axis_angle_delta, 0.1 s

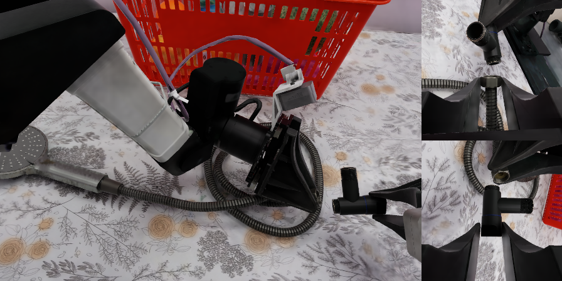R 193 -193 93, 29 74 -60, 77 20 61, 26. L 215 -112 68, -38 -92 -8, -82 29 49, 27. Camera -7 18 455, 62 4 -78, 9 -100 2

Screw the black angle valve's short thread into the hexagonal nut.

right position: 0.7 -0.2 1.0; rotation: -0.38 -0.91 -0.15 9.2; gripper: 0.0
left position: -0.8 0.2 0.0; rotation: 0.40 0.82 -0.40 3.7; gripper: 0.0
